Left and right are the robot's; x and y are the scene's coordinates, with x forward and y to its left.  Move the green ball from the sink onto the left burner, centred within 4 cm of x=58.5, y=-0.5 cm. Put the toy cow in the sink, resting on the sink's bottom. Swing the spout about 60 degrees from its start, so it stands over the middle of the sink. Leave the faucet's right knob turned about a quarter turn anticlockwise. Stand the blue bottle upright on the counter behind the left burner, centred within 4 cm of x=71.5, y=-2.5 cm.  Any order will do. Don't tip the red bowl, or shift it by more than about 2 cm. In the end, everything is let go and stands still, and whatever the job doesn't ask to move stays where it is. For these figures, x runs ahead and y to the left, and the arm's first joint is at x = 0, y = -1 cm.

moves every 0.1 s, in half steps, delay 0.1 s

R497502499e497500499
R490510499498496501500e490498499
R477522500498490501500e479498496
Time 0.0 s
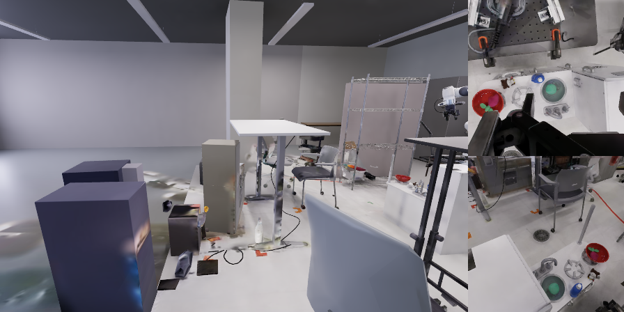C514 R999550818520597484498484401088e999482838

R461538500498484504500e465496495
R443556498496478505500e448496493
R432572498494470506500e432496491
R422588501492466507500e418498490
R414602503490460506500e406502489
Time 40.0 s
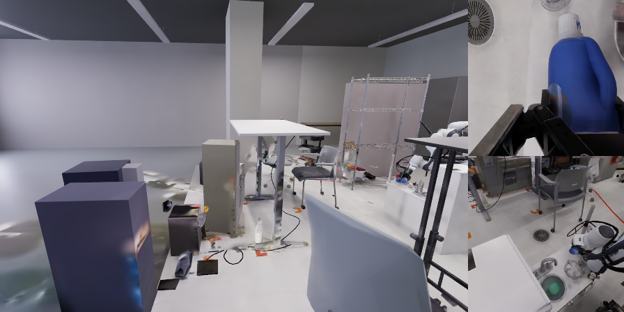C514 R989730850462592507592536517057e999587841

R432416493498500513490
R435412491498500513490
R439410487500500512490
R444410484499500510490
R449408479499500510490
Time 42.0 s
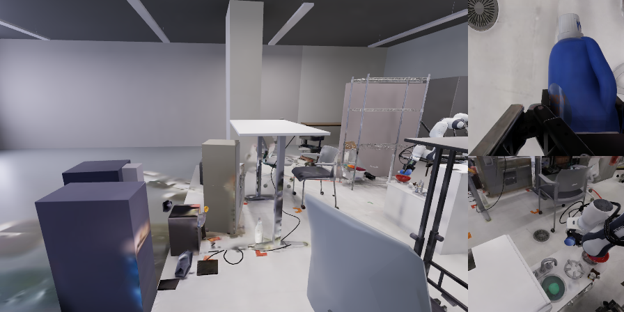C514 R987698835472596505595527517057e999555834

R463406473
R461414481495502503490
R460426486497502506490
R459434489498502508490
R456438491497502511490
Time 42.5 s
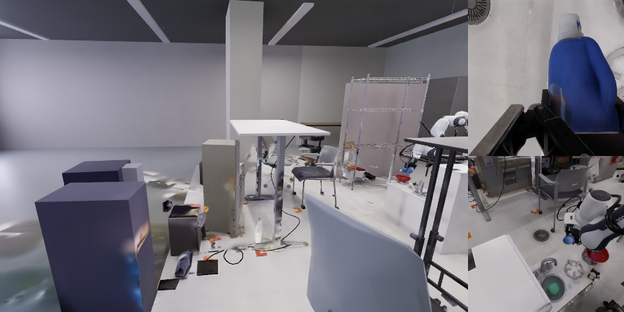C514 R988694832477597504596522517057e999549833

R456440491497502511490
R454440492497502511490
R453438490497502511490
R457444493497502511490
R469460495498502508490
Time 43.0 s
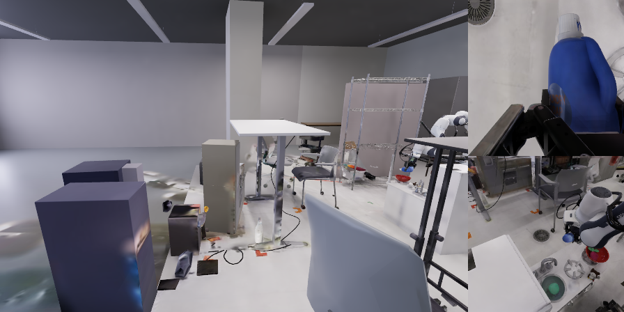C514 R984688831474597504595525516057e999547833

R486482499
R498502501
R504512502
R504512502
R501510502
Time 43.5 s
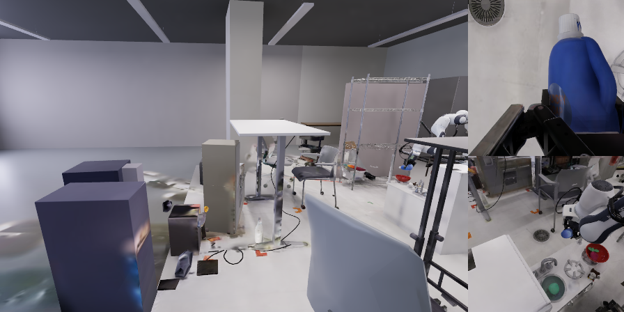C514 R982685831473596504595526515057e999545833

R497506499
R495506499
R495504499
R493504500
R493502500
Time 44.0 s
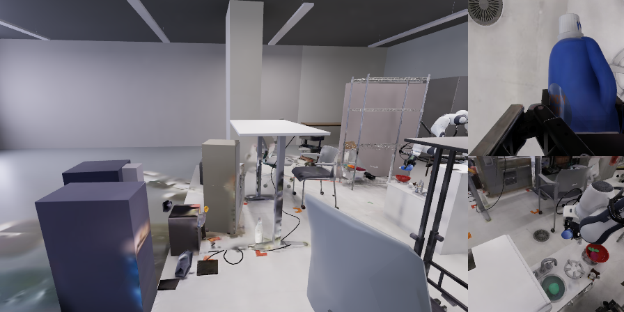C514 R983686831473596503595526515057e999545834

R494502501
R494500501
R494500501
R494500501
R496500500
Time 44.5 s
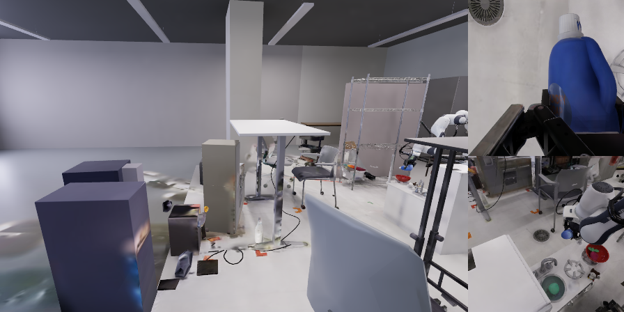C514 R982686831472596503595527515057e999546834

hold
hold
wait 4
R502502499e500502500
R501510490496500500490e498506501
R504520479492498502490e497514499
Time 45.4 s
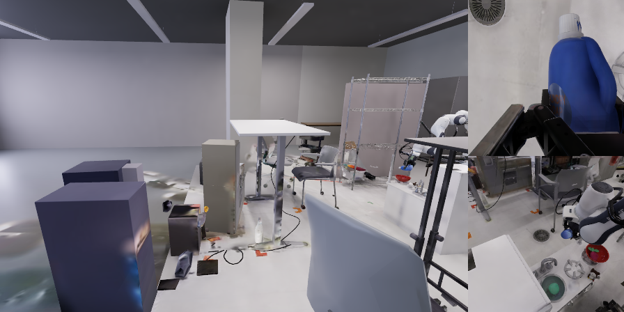C514 R982686831472596503595527516057e999547834

R505532465486498504490e496524500
R509544456482496508490e495534499
R513554454481496511490e492544498
R517564458482498513490e492550498
R528570468486500512490e494556497
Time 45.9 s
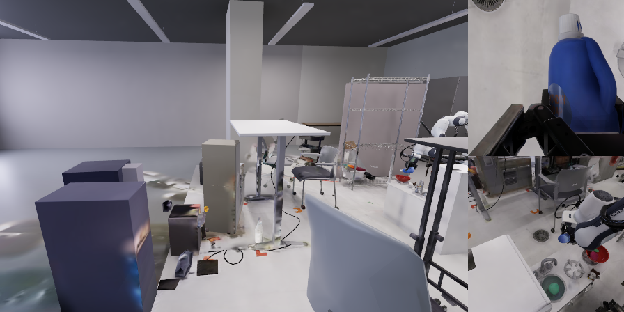C514 R984694823468595494594532513057e999552833

R536576479488502511490e495558499
R548578491494506510490e496560498
R560580500500508507490e497560499
R572582509505508504490e499558498
R585582516509508499490e501556497
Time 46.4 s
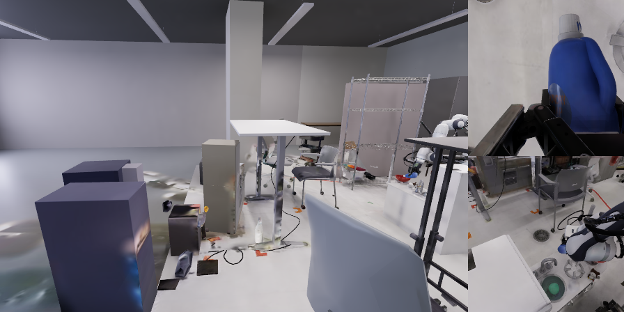C514 R993708821463593491593537507057e999562833

R594576520511508496490e501550497
R596566519512508493490e501544497
R589554514512506493490e503536501
R573540511512504493490e502530503
R553528511509502495490e501520502
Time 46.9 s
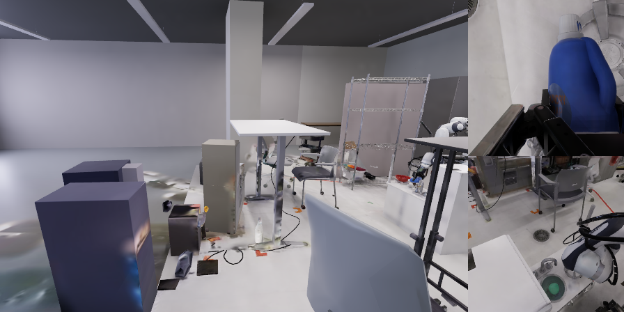C514 R999721823466594499594534503057e999570832

R533514509507500496490e501512502
R517506506
R512500505
R508498502
R509498504
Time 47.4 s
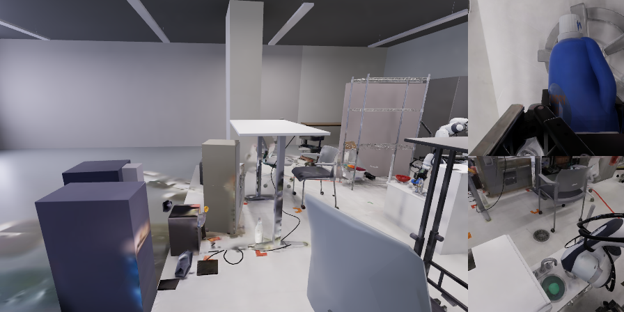C514 R999723824467595500594533502057e999572833

R511500503
R510500501
R507500500
hold
hold
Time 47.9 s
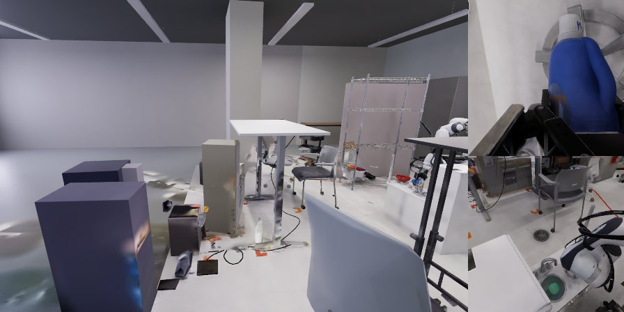C514 R999723824468595501595532503057e999572833

hold
hold
R497514502
R494528501
R494540501
R496550500
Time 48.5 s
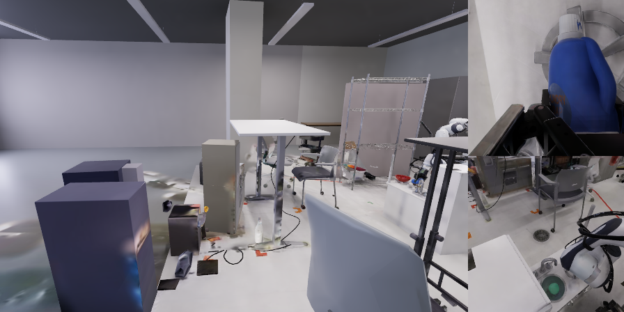C514 R999725825468595502595532503057e999574832

R498552497
R497548495
R494538494
R493530492
R492520493
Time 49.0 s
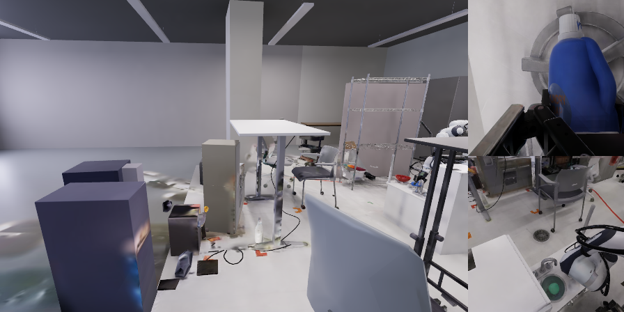C514 R999732825468595503595532503057e999581831

R493514492
R494510494497498499531
R494508494497498499532e500496484
R496508493497498499532e500494484
R499506494497498499524
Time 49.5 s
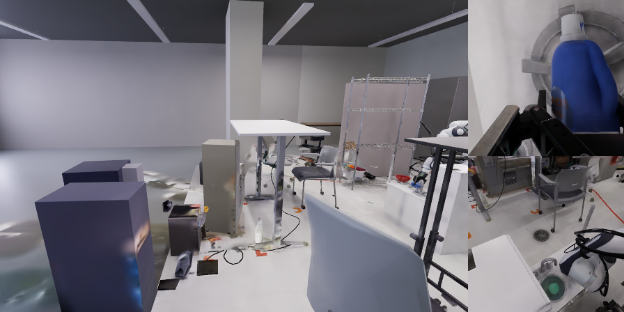C514 R999733825466594502594533504073e999582830

R510506494498500497515
R512500493498500497506
R507496496
R505494497
R505494497
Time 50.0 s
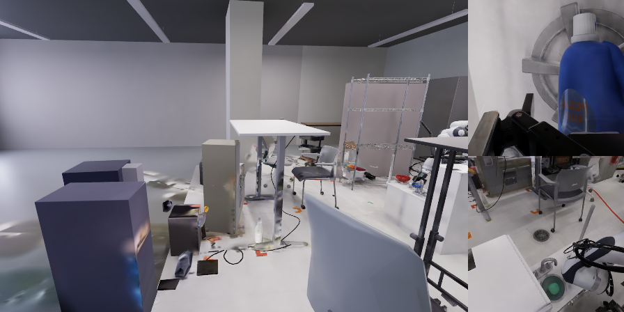C514 R999735825467594502594533504088e999583829

R502494496
R501494497
R498494501
R498494504
R499492503
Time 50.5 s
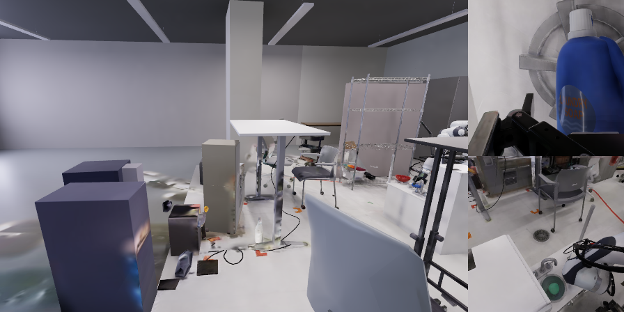C514 R999734824468595501595532504088e999581829

R504490502501500497500
R511480503
R515470503
R522454501
R526438501
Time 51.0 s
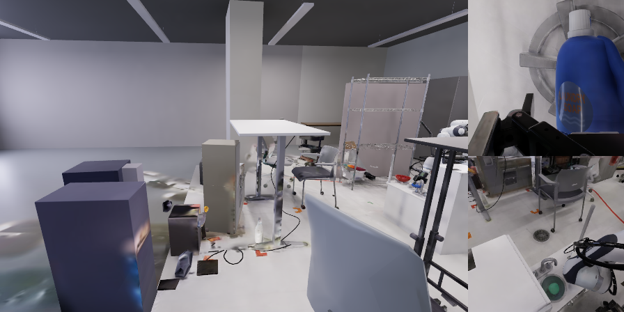C514 R999731824470595501595530505088e999577830

R524422505
R523410508
R513412511
R507420512502498503500
R505444509
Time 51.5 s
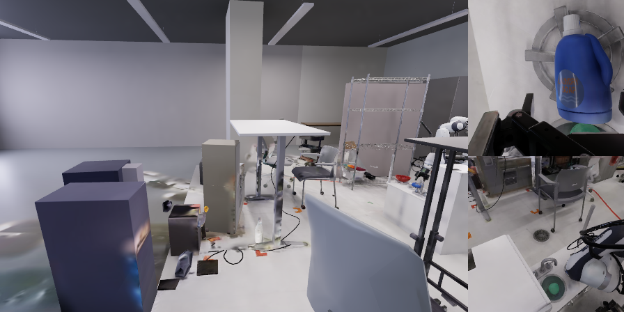C514 R999718825470595501595530502088e999566834

R505468504502496503500
R504486502504496502500
R501494502504496502500
R497496502505496504500
R495496503505496504500
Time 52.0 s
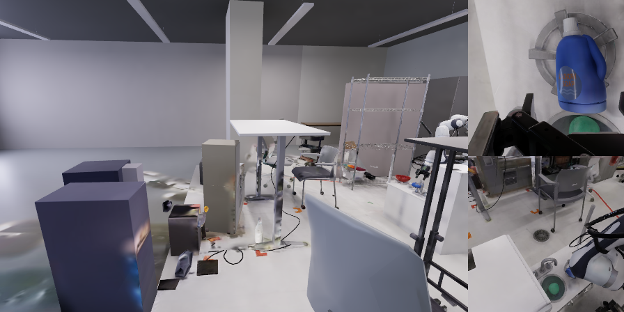C514 R999715825470595501595530502088e999561836

R494498501
R497500502
R498504504
R499504503
R499506503
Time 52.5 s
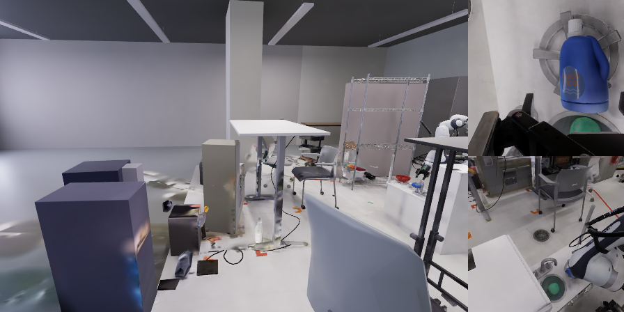C514 R999714825468595501595532504088e999561836

R500506500
R502506499
R499506498
R497504499
R496502500
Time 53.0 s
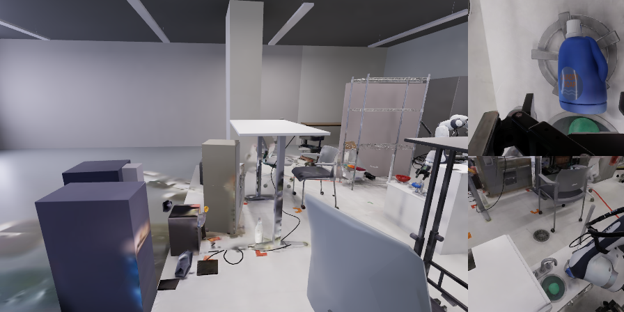C514 R999714825468595501595531504088e999561837

R496502500
R494500501
R492506507489498493500
R493510511478494482500
R492514518469488474500
R491510528466486469500
R491500528463486468500
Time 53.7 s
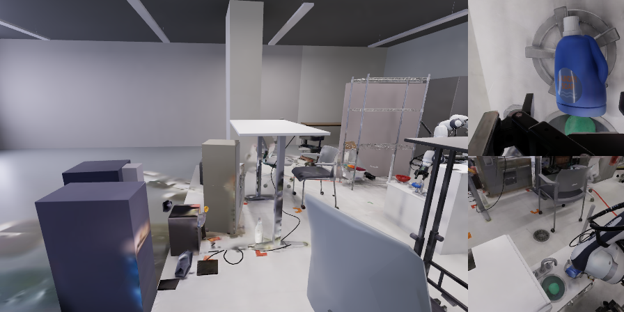C514 R999718827478597489597523504088e999561839

R493496525463486468500
R498498520464484465500
R502502520464482465500
R505504520468484465500
R506512522472488468500
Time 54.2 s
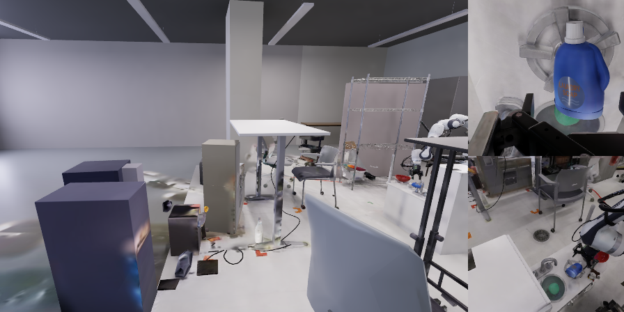C514 R999717830497594465599507511088e999561844

R508518521479492471500
R509522520479492471500
R509524520480492470500
R508522521480492470500
R505518520489494476500
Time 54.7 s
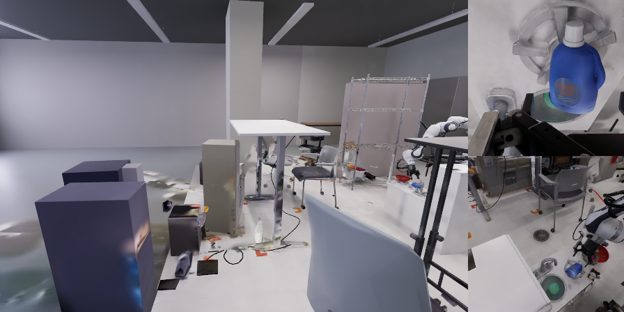C514 R999719832512586450598497517088e999569850

R508516518496496481500
R511514515501498486500
R515508510504498486500
R517504509505498485500
R519502510505498485500
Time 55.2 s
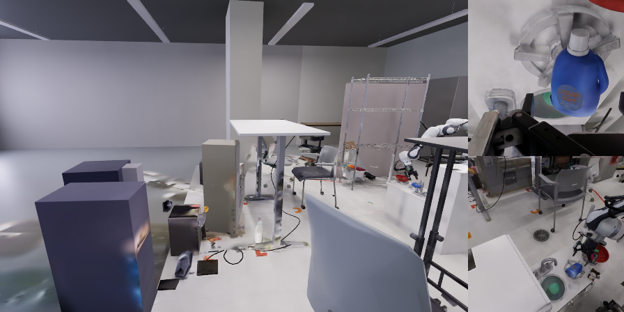C514 R999721833515583447598495519088e999576852

R515500510505500488500
R511502507505500493500
R506502503
R504502500
hold
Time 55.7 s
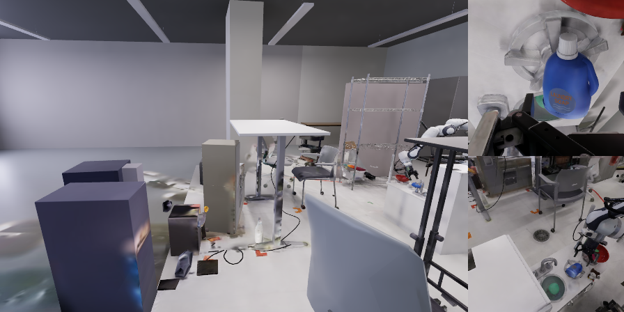C514 R999721835519584449598489519088e999577852

hold
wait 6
R502520487
R502542476497500502500
R508558465
R507570457
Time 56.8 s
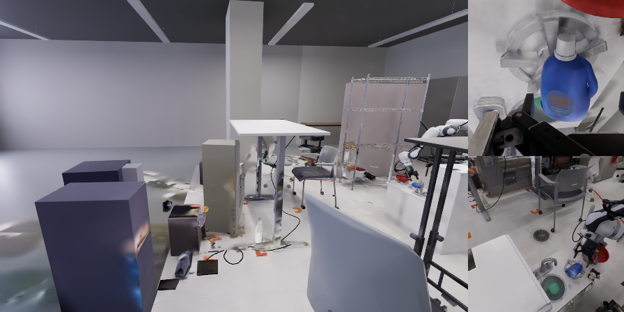C514 R999724833520583449597488519088e999580850

R506568458
R501562462
R495548471
R491538475498502504500
R487526482
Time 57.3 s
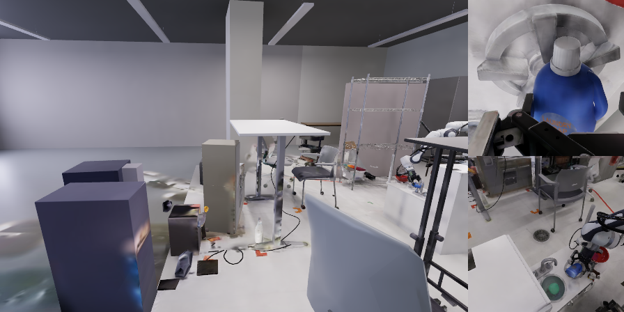C514 R999733827522583448597488521088e999588848

R488518486
R491508492499504503460
R490502494499504503460
R490498494499504503460
R490498494498504501460
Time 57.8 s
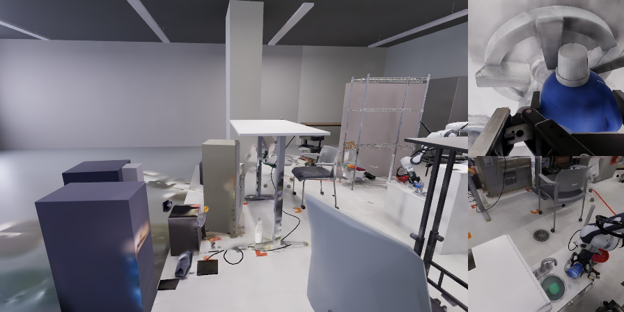C514 R999735826521583448597489521069e999591847

R492500493498504501460
R492500493499502503460
R497488495498502501460
R501478495
R504446502
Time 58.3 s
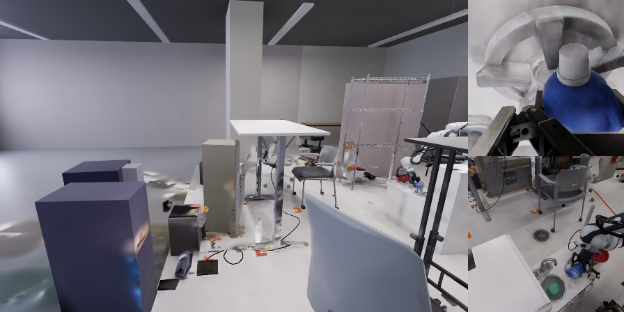C514 R999735826521583448597489521068e999589848

R507414508500502500490
R506382515
R508358521
R509364523
R513380523
